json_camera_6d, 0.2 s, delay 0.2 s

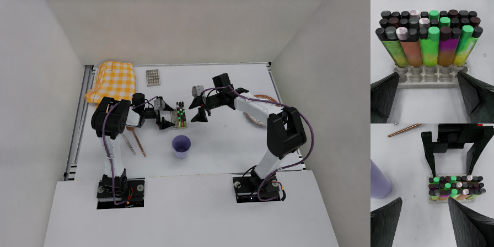R 30 -46 896, -92 28 28, -12 -87 48, 66. L -68 -38 1025, 98 -3 22, 13 88 -46, 90. Camera 917, 2 -47 -88
{"right": {"position": [0.030, -0.046, 0.896], "rotation": [-0.382, -0.410, -0.828, -0.118, -0.867, 0.484], "gripper": 0.066}, "left": {"position": [-0.068, -0.038, 1.025], "rotation": [0.177, -0.475, -0.862, 0.130, 0.879, -0.458], "gripper": 0.090}}

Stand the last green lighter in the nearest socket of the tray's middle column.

{"right": {"position": [0.052, -0.050, 0.873], "rotation": [-0.354, -0.375, -0.857, -0.143, -0.884, 0.446], "gripper": 0.090}, "left": {"position": [-0.070, -0.033, 1.033], "rotation": [0.201, -0.500, -0.842, 0.154, 0.865, -0.477], "gripper": 0.090}}
